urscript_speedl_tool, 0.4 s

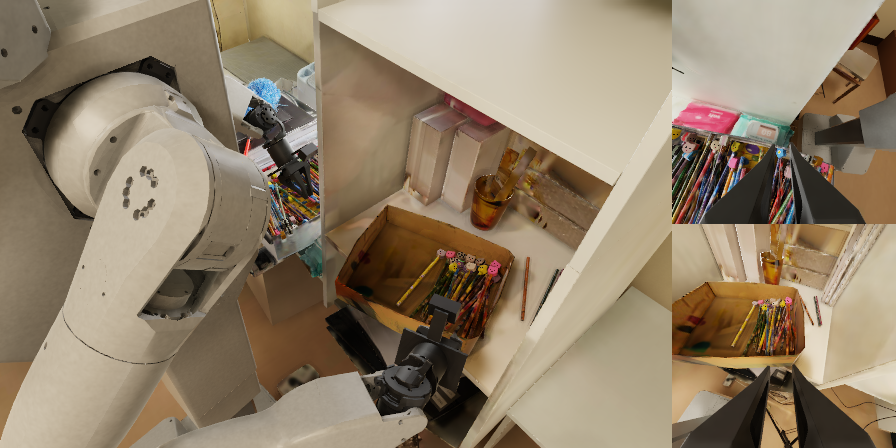R 184 711 397, 47 50 72, 86 -9 -50, 26. L -75 805 853, 51 71 -49, -61 -10 -78, 17. Camera 1053, 0 73 68, 100 0 0

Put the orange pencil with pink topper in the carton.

speedl(in_tool([0.000, 0.000, 0.000, 0.00, 0.00, 0.00]), a=5) # right
rq_move(177) # right
speedl(in_tool([-0.053, -0.099, -0.008, -0.12, -0.16, 0.27]), a=5) # left
rq_move(203) # left
